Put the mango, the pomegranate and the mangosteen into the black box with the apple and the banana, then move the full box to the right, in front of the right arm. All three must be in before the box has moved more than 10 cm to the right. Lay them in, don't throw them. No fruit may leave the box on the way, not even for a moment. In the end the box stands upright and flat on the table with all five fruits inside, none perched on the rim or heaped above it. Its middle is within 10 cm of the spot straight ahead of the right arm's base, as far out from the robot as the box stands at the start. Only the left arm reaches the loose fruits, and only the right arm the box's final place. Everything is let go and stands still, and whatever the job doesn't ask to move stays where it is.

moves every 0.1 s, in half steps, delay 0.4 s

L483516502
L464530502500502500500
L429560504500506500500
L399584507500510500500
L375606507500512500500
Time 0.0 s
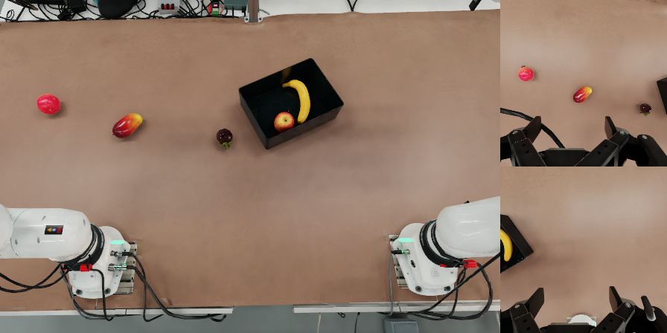C569 R646646407501599489600499495089e636592298 L375634402499600502600501507089e372589285

L362616505500514500500
L361620503500516500500
L364622504501518501500
L369622504501520501500
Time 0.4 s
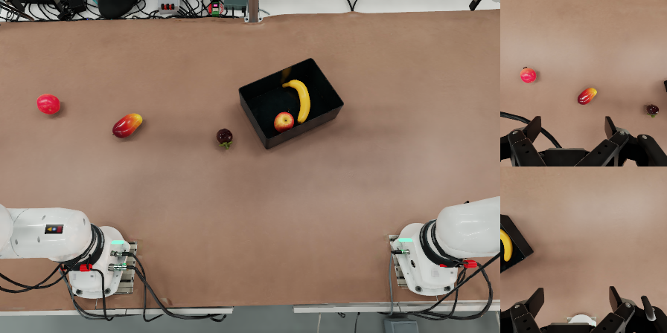C569 R646646407501599489600499495089e636592298 L363644404500600501600500505089e370589286

L372622507501522501500
L375626507499522501500
L376628508499522501500
L380632510500520500500
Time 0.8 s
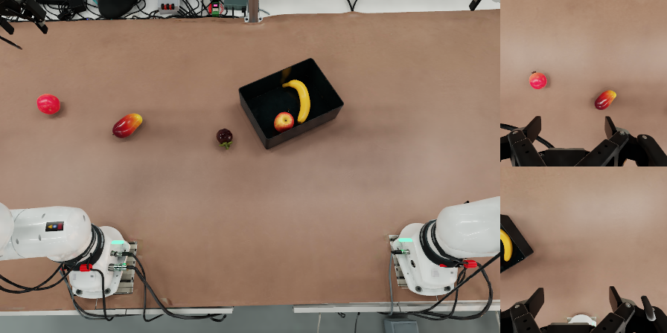C569 R646646407501599489600499495089e636592298 L342663405500600501600500498089e367590288

L385634512500520500500
L393638512501518499500
L399642513500516497500
L409648515502514496500
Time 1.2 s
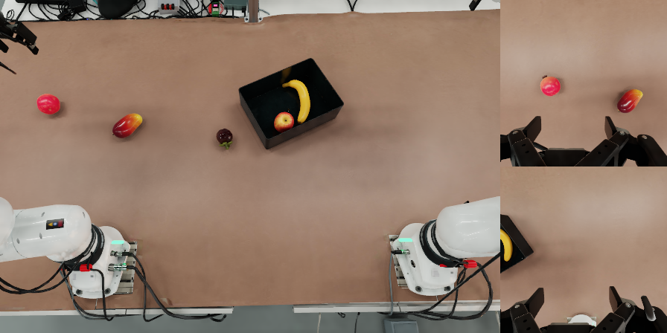C569 R646646407501599489600499495089e636592298 L323682405499600500599501488089e364592295

L416654514502514496500
L431652513501510499500
L447646513501506499500
L468614512
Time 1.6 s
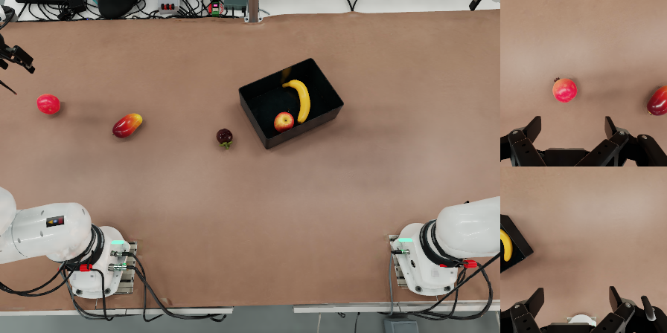C569 R646646407501599489600499495089e636592298 L308701406499600499598501481089e359595304

L482582513
L492540512
L496510514506504498500
L498492513506504498500
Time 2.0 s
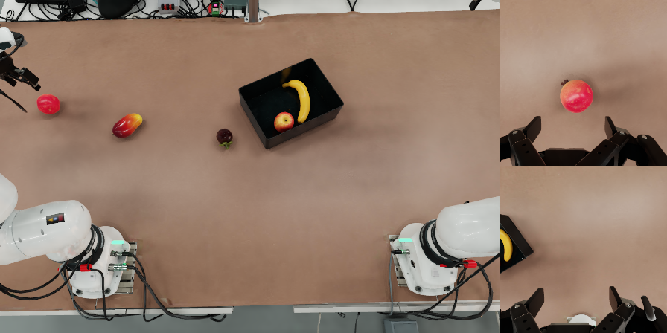C569 R646646407501599489600499495089e636592298 L297727406499600498597500478089e354603316

L498488513506502498500
L499488511
L499488511
L500490508
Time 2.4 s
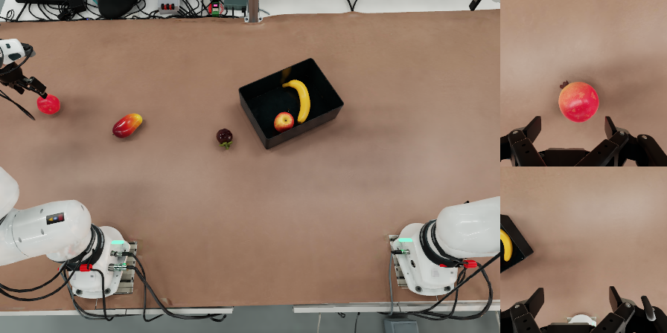C569 R646646407501599489600499495089e636592298 L296734406499600498597501477089e352606321

L501492504
L503496500
L504498499
L504498499
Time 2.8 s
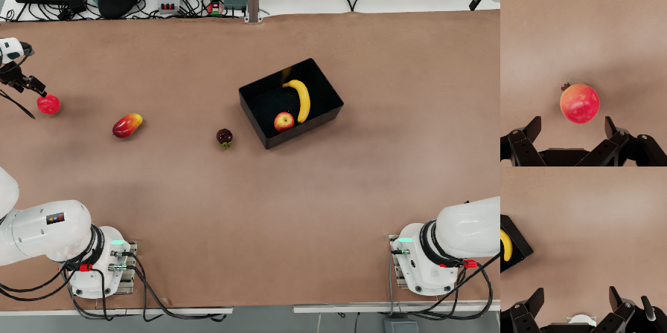C569 R646646407501599489600499495089e636592298 L296733408499600499597501477089e352606321

L503498497
hold
hold
hold
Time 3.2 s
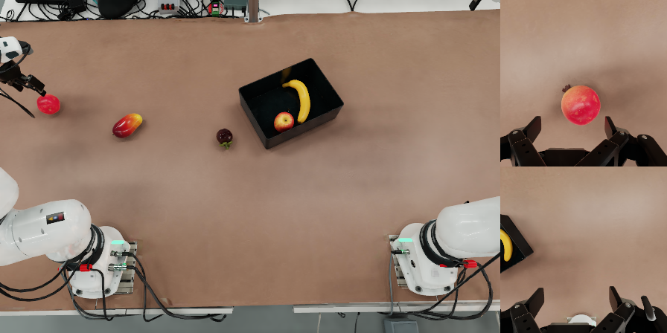C569 R646646407501599489600499495089e636592298 L296733408500600500597500476089e352606320

L502500496
L502500496
L502500496
L502500496
L502500496
L502500496
L502500496
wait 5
L504518499
L507534499
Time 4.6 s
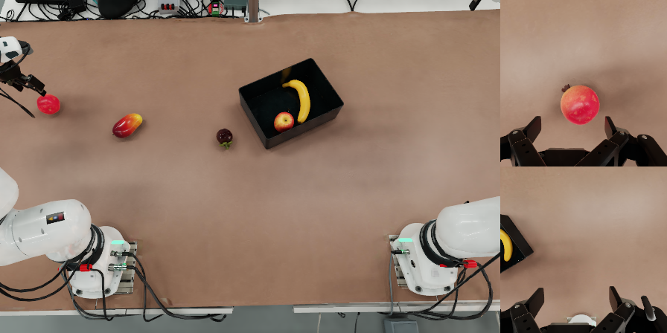C569 R646646407501599489600499495089e636592298 L296732408500600500597500476089e352606320

L510562499
L510584505
L504598510
L499604514
L493594517
L489582518
L489562518
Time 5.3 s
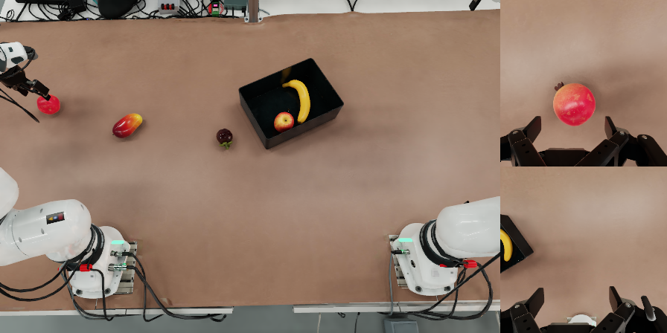C569 R646646407501599489600499495089e636592298 L298738406501600499597499477089e352607321

L488548519
L489532521
L487524522
L489518523
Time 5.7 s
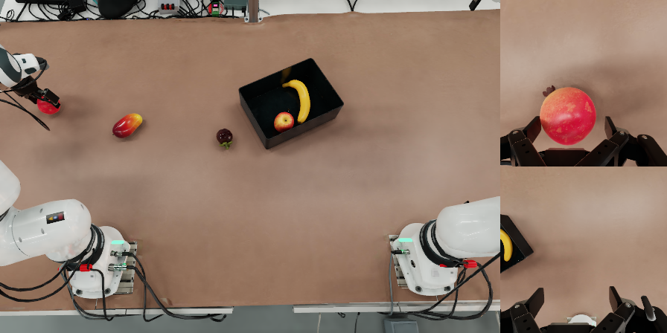C569 R646646407501599489600499495089e636592298 L299750405500600499597499477089e350611326

L489518523
L489518523
L489518523
L489516521501502501460
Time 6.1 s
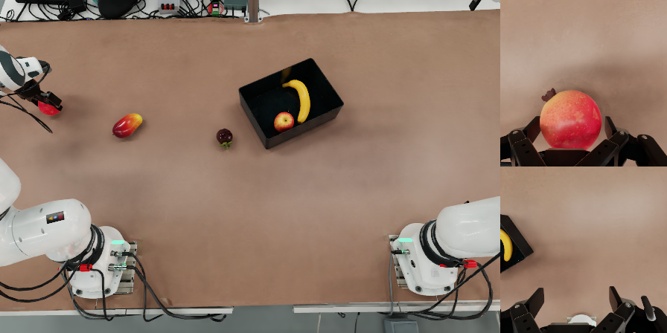C569 R646646407501599489600499495089e636592298 L299753405500600499597499477089e350613327

L492514515500502500460
L495510510500502500460
L498500504500500500460
L500500503500500500460
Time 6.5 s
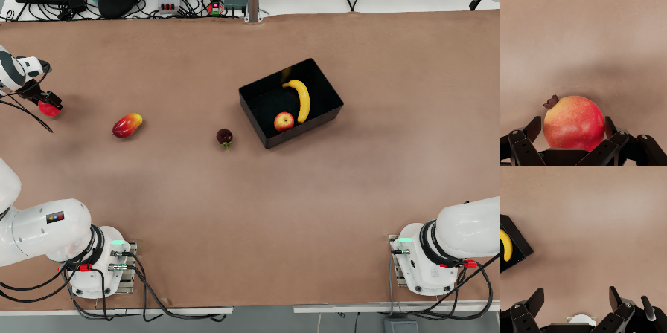C569 R646646407501599489600499495089e636592298 L299754406500600500597500477088e349613328

L499500501500500500460
hold
hold
hold
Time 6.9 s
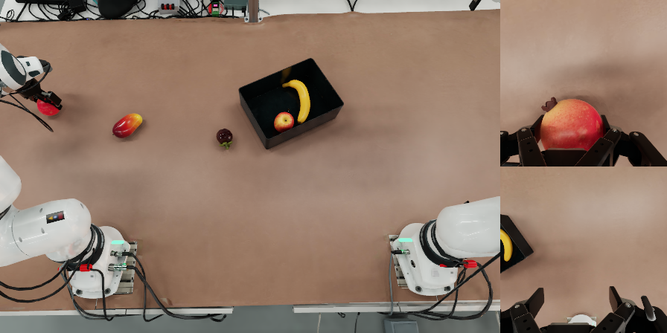C569 R646646407501599489600499495089e636592298 L298754407500600500597500476078e349614329

hold
L500476500
L500452500
L504406499
L512362492
L534338484
L551330476
L581358468
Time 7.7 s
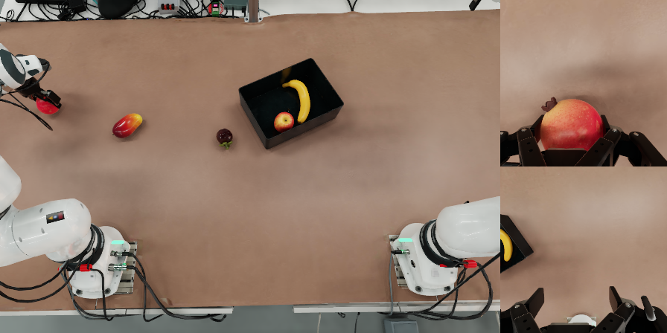C569 R646646407501599489600499495089e636592298 L297752409500600501597500476078e349613327

L607392464493498504490
L611436460493496504490
L606466456493496504490
L569484457494496505490
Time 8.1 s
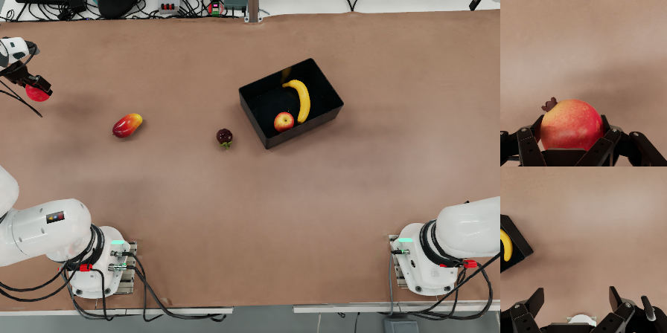C569 R646646407501599489600499495089e636592298 L301730412502600503597499475078e353606320

L536490457494496505490
L514488461495496507490
L503486465497496505490
L503484468498494507490
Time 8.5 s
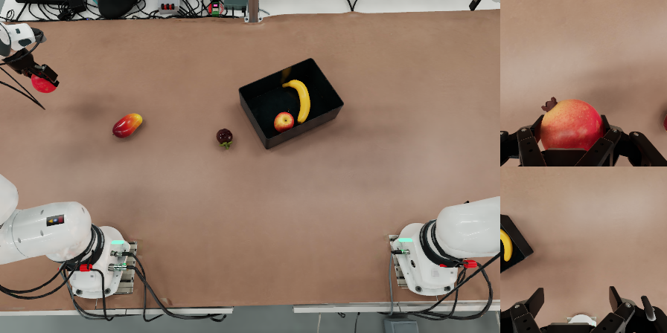C569 R646646407501599489600499495089e636592298 L317724412503600502597498474078e358601315

L503484468498494507490
L504486472497496505490
L505488479
L505494488
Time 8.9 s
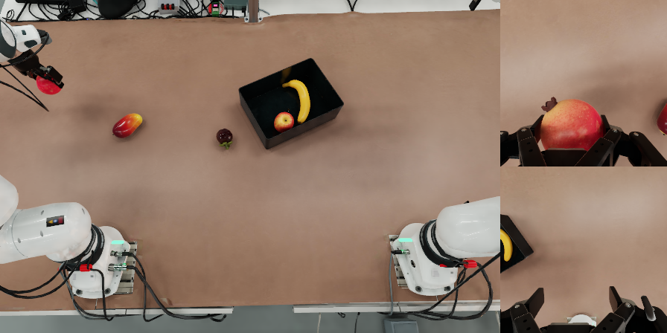C569 R646646407501599489600499495089e636592298 L318724411503600501597498474078e359600314

L502500496
L500504500
L498506504
L497504505
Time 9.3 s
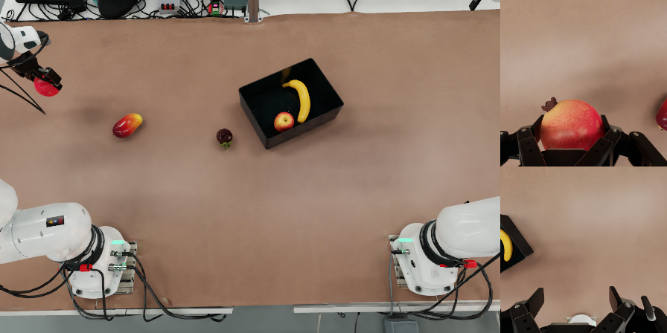C569 R646646407501599489600499495090e636592298 L318722407500600500597500476078e359598310

L497504505
L495504507
L497504505
L497504505
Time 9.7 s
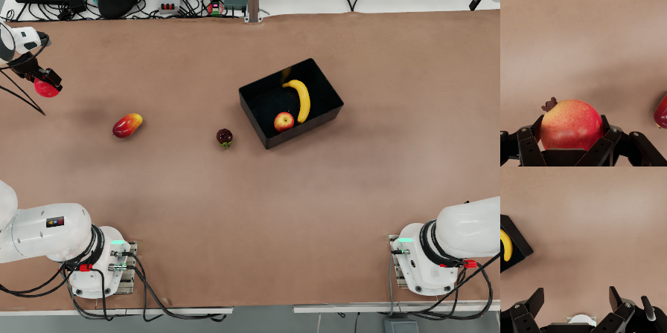C569 R646646407501599489600499495089e636592298 L319722406500600500597500476078e360598310

L497504505
L497504505
L497504505
L497502508
L497500508
L497498505
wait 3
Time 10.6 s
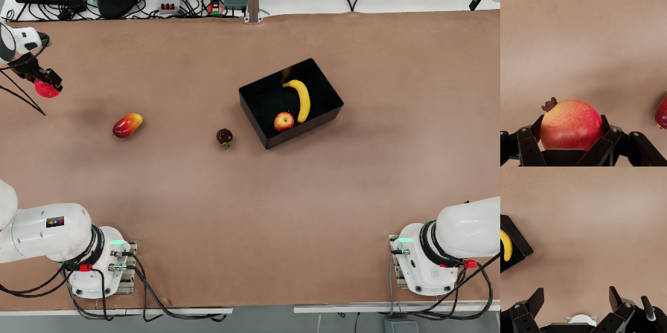C569 R646646407501599489600499495089e636592298 L318722407500600499597500476078e360598310

hold
L524494494
L548490494500504500490
L597480491500508500490
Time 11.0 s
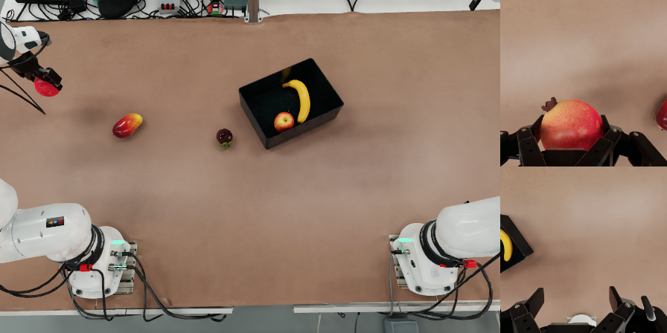C569 R646646407501599489600499495089e636592298 L318722407500600500597500476078e360598311

L637470485501512499490
L671460476501516499490
L689452466501520499490
L692448457501522499490
L688448453501524499490
L683452452500526500490
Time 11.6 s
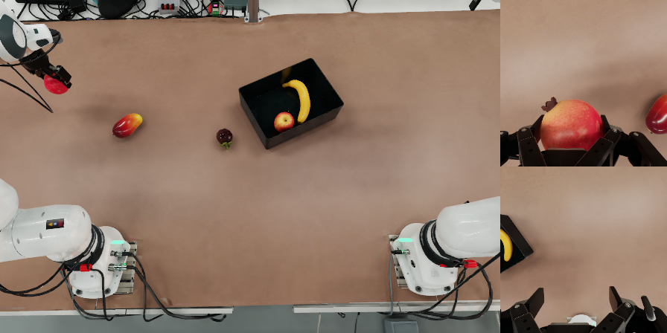C569 R646646407501599489600499495089e636592298 L329721410499600499596500472078e363597310

L678456454500528500490
L677460458500530500490
L676462461501530501490
L675464462501532501490
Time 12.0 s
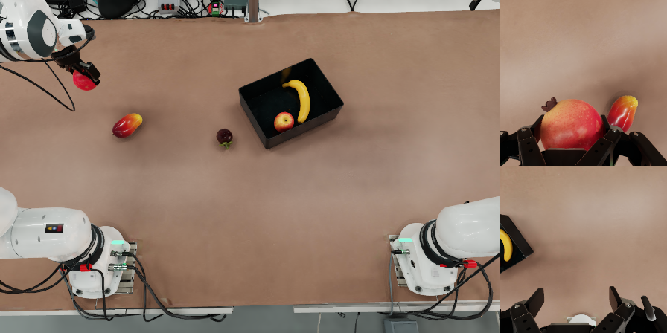C569 R646646407501599489600499495089e636592298 L358715409500600500592500461078e369594303

L674464463501532501490
L672464467500532500490
L672464473501532501490
L671466479501532501490
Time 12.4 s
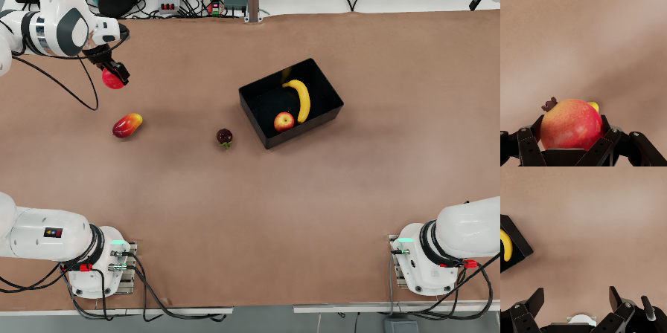C569 R646646407501599489600499495090e636592298 L386710406500600500585499447078e373592299

L675470483500532503490
L678480486499532501490
L680488492497532500490
L682498496497532500490
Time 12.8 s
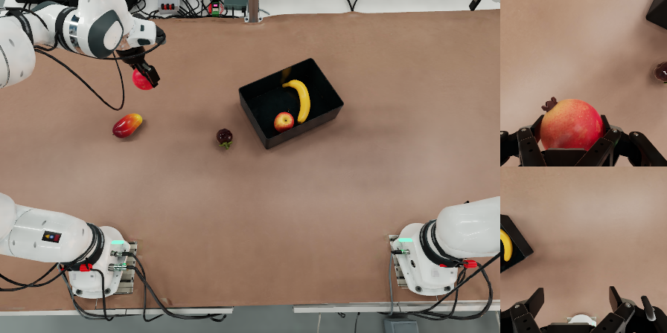C569 R646646407501599489600499495090e636592298 L416705402501600501573500431078e379592298

L683504498496530501490
L686506498496528501490
L691506498497528500490
L693506500497526500490
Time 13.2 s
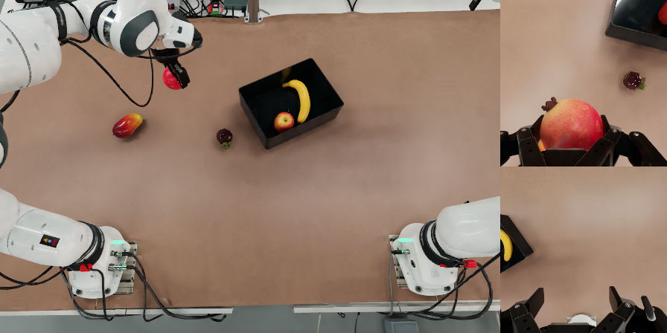C569 R646646407501599489600499495090e636592298 L440702399500600501561501421078e383594300

L693508497497524500490
L689520498497522500490
L687530499497520500490
L661552501497516500490
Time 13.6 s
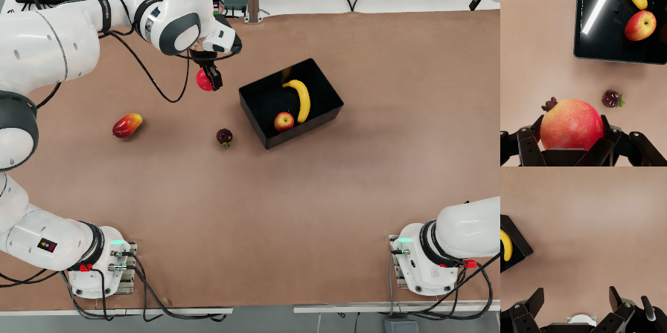C569 R646646407501599489600499495090e636592298 L470702397500600501547501412078e394601310

L637566504496512498490
L596588506496506498490
L560602508
L534624508
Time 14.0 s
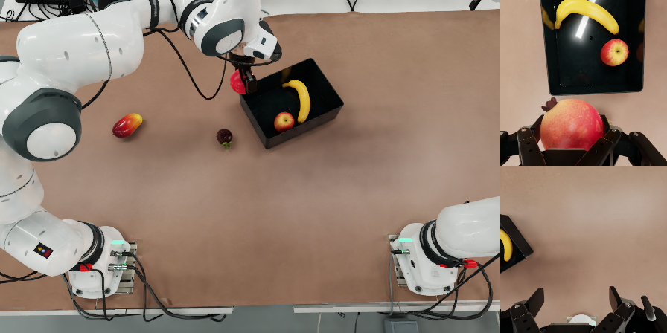C569 R646646407501599489600499495090e636592298 L493705396499600501538502407078e404610318

L521640508
L517640507
L515634502
L514612498
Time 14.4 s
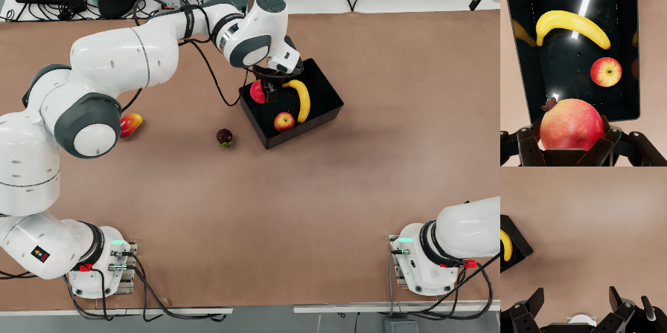C569 R646646407501599489600499495090e636592298 L506721395498600499534500406078e415624325

L513592496
L511562498
L513542499
L513518502
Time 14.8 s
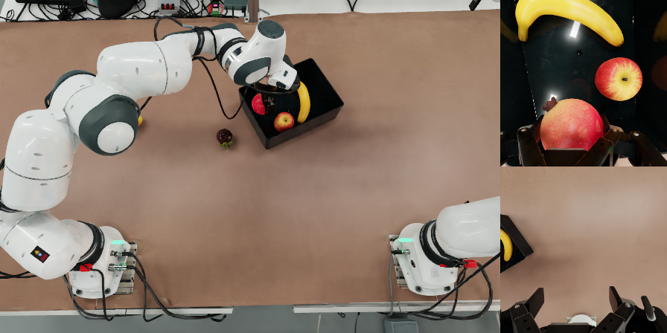C569 R646646407501599489600499495090e636592298 L507741396498600499534499406078e418632329

L513504502
L514496504
L515494502
L511494498503500495514
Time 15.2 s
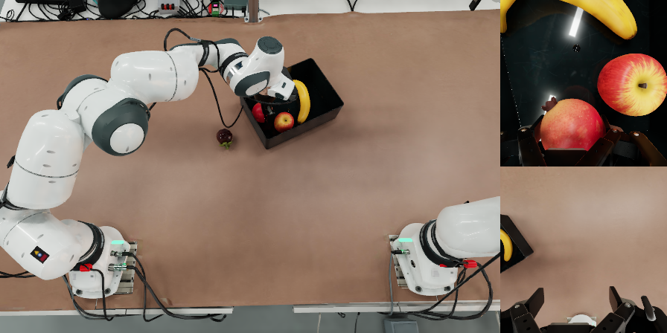C569 R646646407501599489600499495090e636592298 L507753396498600498534499406078e419638331

L507494496502500496512
L505496493503500497512
L500496492501500499507
L500498492
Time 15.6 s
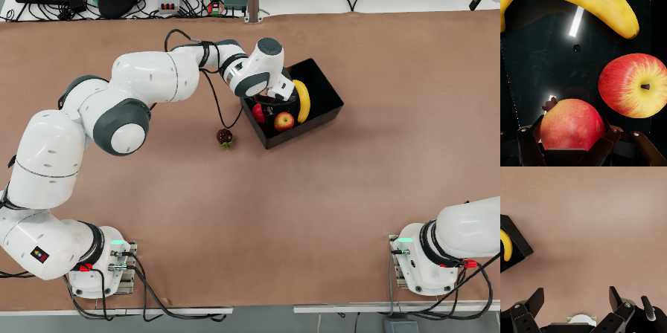C569 R646646407501599489600499495090e636592298 L507753396499600499534500406078e420638331

L500498492
L499498493
L499498493
L498498491
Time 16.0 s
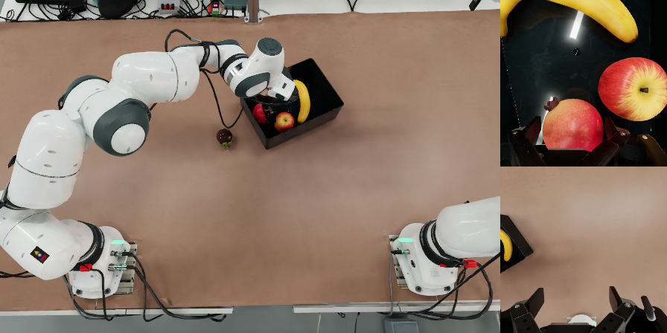C569 R646646407501599489600499495090e636592298 L508753396499600500534500406090e420638331

L496498493
L495496494
L495492494
L495490497
L496492498
L497496500
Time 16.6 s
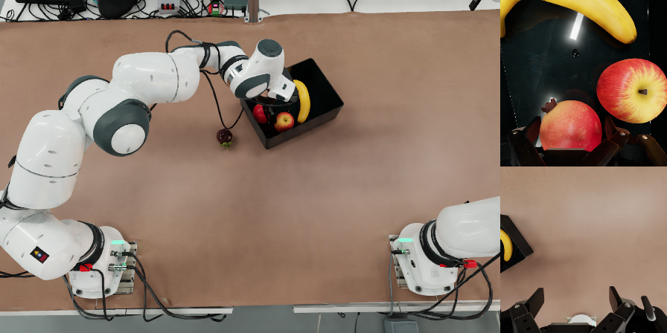C569 R646646407501599489600499495090e636592298 L508753396500600500534500406090e420638331

hold
L499504501
L497504503
L500502503
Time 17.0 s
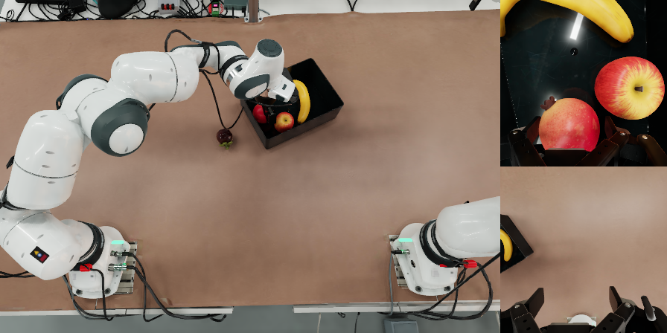C569 R646646407501599489600499495090e636592298 L508752395500600500534500406090e419637330

L500502503
hold
hold
hold
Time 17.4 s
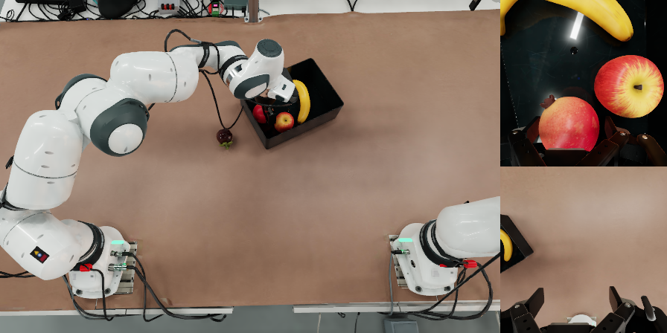C569 R646646407501599489600499495090e636592298 L507752395499600500534500406090e419636330

hold
L503478500
L503454500
L503412500
L500374497
L486362491
L471362486494498500500
L436384479494496500500
L402408472492494500500
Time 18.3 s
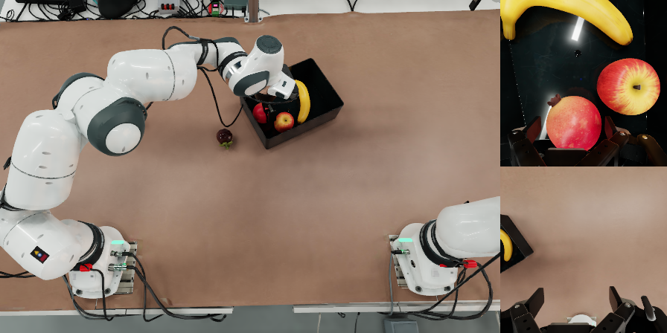C569 R646646407501599489600499495090e636592298 L508745397500600502534502406090e418633329

L359434465492490500500
L330448459492488500500
L316464455493488498500
L310474452495488497500
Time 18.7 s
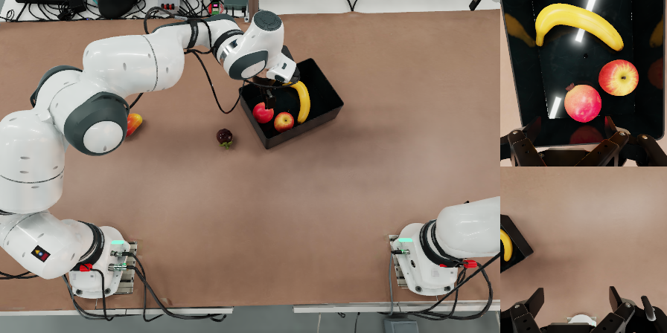C569 R646646407501599489600499495090e636592298 L503726398500600504536504407090e411622325

L312484451496486496500
L313488452496486496500
L316490455498484494500
L318488458499484496500
